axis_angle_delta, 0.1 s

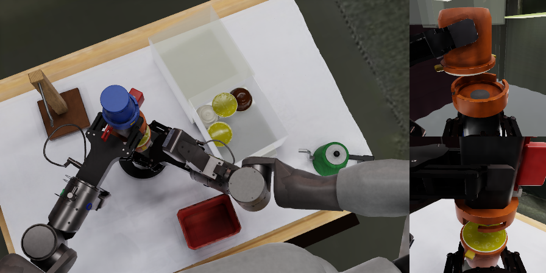R 415 21 114, 73 62 -28, 65 -76 0, 52. L 428 28 232, 64 -77 -1, 77 64 1, 48. Camera 97 9 1214, 24 -10 -97, -39 -92 0

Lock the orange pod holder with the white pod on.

right position: 0.6 0.4 0.8; rotation: 0.70 -0.71 0.10 0.4; gripper: 3.8
left rotation: -0.15 -0.77 0.62 0.1; gripper: 3.4
